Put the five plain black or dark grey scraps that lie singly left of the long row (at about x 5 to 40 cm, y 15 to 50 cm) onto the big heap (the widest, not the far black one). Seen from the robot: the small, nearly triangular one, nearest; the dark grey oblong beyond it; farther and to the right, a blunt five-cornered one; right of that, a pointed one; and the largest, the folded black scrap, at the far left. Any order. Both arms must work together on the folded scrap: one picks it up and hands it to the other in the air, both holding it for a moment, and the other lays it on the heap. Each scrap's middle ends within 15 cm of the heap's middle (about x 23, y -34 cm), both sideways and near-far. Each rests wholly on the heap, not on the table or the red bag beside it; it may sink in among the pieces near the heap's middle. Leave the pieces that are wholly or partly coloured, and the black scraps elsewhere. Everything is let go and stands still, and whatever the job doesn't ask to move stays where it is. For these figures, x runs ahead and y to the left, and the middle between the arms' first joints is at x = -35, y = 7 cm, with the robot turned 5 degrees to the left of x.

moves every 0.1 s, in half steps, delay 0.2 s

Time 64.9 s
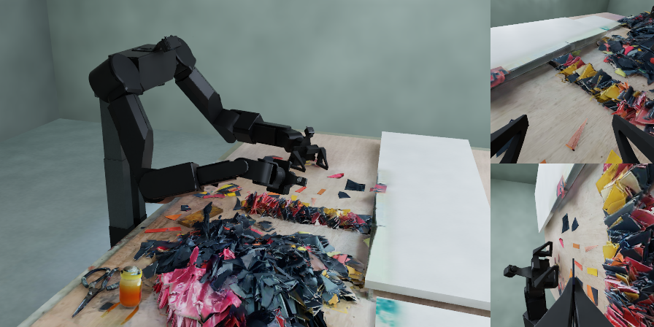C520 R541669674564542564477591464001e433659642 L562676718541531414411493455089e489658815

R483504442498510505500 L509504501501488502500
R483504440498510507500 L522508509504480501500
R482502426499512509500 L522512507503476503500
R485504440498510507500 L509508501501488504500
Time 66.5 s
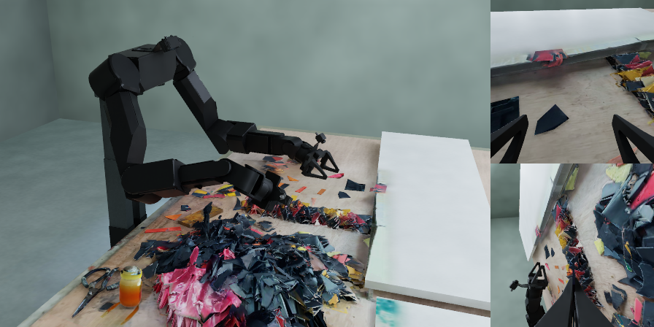C520 R532668632569556545455583467001e424650627 L576682722574540446443495418089e484666801

R486508433498514507500 L513518502503486503500
R486516431497512510500 L526518512505478502500
R482518409496516512500 L525524504504476505500
R484510431497512510500 L518512496503486503500
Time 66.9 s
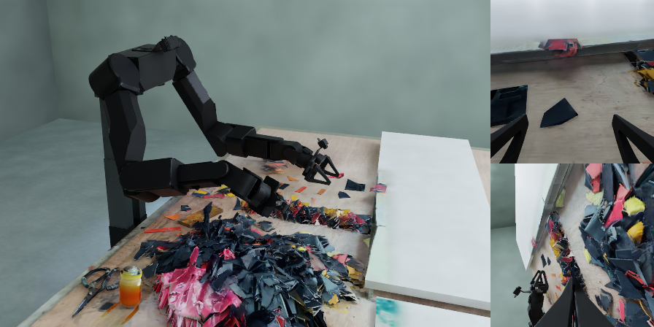C520 R530669620570560539448580469001e423646624 L579688724580545460457497410089e483668795

R483516436499512509500 L516512498503486503500
R484524433499512509500 L522518509505478502500
R481528413498516511500 L520526503504476505500
R481520437498512511500 L511518494501486504500
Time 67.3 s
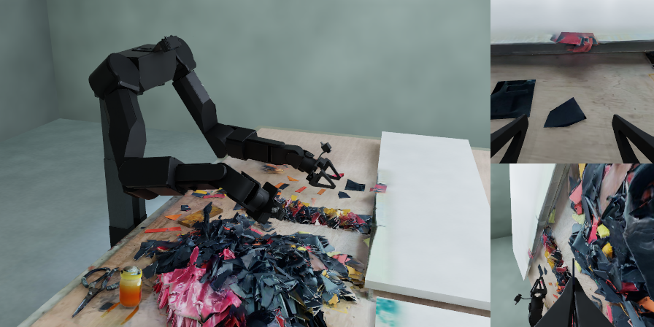C520 R528670608570563533443577471001e424642621 L582691725584547472469498405089e484668789

R481526443499510509500 L512516498503492501500
R485532448500506506500 L514518510504490501500
R483536440501508508500 L513520508503490503500
R483532447501508508500 L510516498501492502500
